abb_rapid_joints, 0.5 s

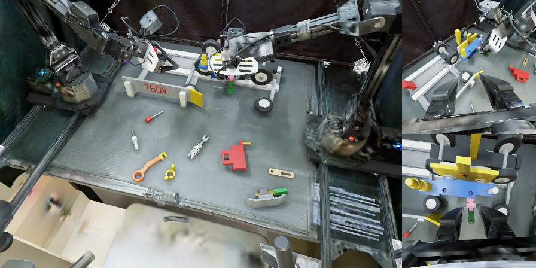R joints -1 6 20 -36 63 98, 112 -88 119, 52 7 -85, 15 -99 1, 31. L joints -16 -13 41 68 51 -103, 50 95 199, 57 -61 -55, -71 -70 5, 48. Camera -563 -161 708, 57 15 -81, 25 -97 -1
T_ROB_R: MoveAbsJ [-1.3,6.2,19.8,-35.6,62.7,97.9], vmax, fine, tool0;
T_ROB_R: g_MoveTo 30.8;
T_ROB_L: MoveAbsJ [-16.5,-13.5,40.7,67.8,51.0,-103.4], vmax, fine, tool0;
T_ROB_L: g_MoveTo 47.6;

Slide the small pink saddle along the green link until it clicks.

T_ROB_R: MoveAbsJ [-1.5,6.1,19.8,-35.6,62.6,97.8], vmax, fine, tool0;
T_ROB_R: g_MoveTo 30.3;
T_ROB_L: MoveAbsJ [-16.5,-11.2,41.1,67.5,51.0,-103.5], vmax, fine, tool0;
T_ROB_L: g_MoveTo 48.1;
